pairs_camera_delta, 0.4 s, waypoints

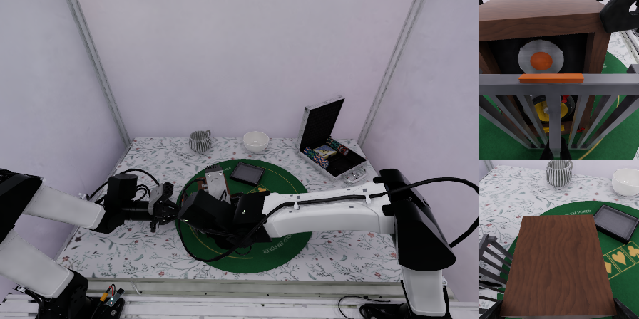R -63 116 614, -22 -16 96, 97 -17 19, 86. L -168 161 681, 94 12 31, 15 66 -73, 5. Camera 655, 0 -76 -65

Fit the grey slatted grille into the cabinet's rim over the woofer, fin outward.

R: grip=-14 | L: position x=+8 y=-3 z=+5 rotation rx=+0.1 ry=+2.5 rz=-1.9 grip=-5
